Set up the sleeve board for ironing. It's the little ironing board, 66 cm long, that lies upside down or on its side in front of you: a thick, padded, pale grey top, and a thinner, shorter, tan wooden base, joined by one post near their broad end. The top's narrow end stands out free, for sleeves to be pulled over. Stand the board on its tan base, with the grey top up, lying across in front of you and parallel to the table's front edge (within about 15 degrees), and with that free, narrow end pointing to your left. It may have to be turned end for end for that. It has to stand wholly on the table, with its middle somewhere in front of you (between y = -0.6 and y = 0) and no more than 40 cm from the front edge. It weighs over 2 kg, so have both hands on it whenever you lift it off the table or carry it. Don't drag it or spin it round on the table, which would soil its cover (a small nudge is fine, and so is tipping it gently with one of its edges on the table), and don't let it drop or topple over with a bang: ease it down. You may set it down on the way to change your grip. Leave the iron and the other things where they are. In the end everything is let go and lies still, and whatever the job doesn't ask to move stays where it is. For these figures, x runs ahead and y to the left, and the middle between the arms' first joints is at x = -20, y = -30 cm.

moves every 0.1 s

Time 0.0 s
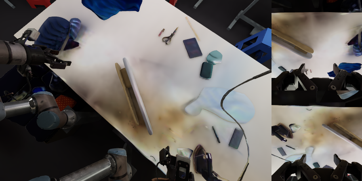C578 R545641208527589537423497564087 L411634323535586537424503565087

R494507508501504502476 L511507504498498500477
R489515515502508505476 L521515508496496500477
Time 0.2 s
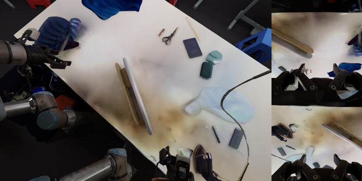C578 R545641209527589537423497564087 L411634323535586537424503565087

R479528528503516509476 L539527515493492500477
R472538539504522512490 L553537520491490499490
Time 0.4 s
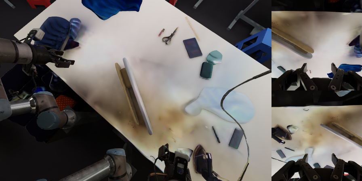C578 R543644212527589537428493569070 L416637324534587536422504562071

R465548548506528516487 L566547525488487499486
R460555555507533518500 L575554528486484499500
